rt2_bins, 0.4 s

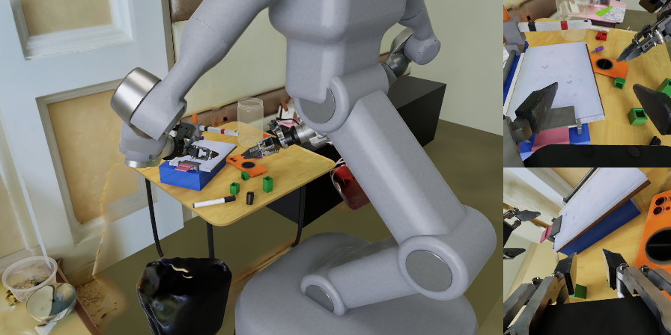R 327 -27 84, 61 69 -39, 35 -68 -65, 34. L 368 105 133, 20 -88 -43, -97 -23 1, 88. Camera -568 827 713, 62 -62 -48, -70 -71 0

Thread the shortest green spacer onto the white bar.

0 123 125 126 85 119 169 141 128 128 128 128 128 128 0
